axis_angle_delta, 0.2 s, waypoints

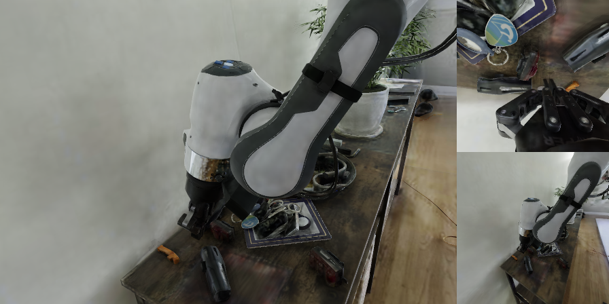R 723 86 32, 29 1 -96, -13 99 -3, 6. Camera 379 434 431, 53 -73 -42, -83 -56 -7

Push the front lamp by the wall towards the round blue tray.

position: 1.9 -0.3 -1.3; rotation: -0.18 -0.94 0.28 2.1; gripper: 0.6
